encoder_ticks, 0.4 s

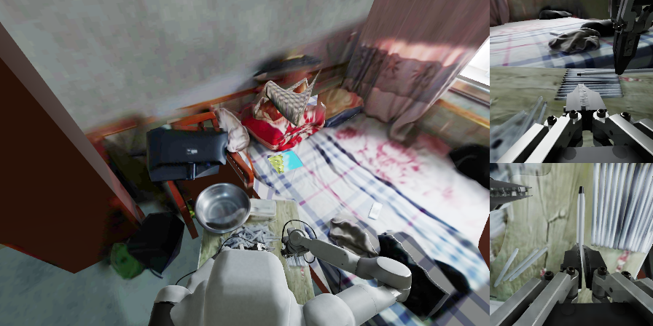R joints 4 28 -69 113 131 -42 56, 335 -227 92, 0 0 -100, 26 -97 0, 7. L joints 60 -74 7 -83 -6 -6 38, 378 -158 96, 29 -92 -26, -95 -30 0, 0. Camera -46 6 1327, 66 4 -75, 8 -100 2
2094,2366,1261,3337,3536,1575,2685,7,2727,1211,2133,1106,1979,1985,2476,0

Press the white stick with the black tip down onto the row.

2170,2391,1185,3310,3538,1572,2644,0,2711,1199,2157,1129,1976,1979,2457,0
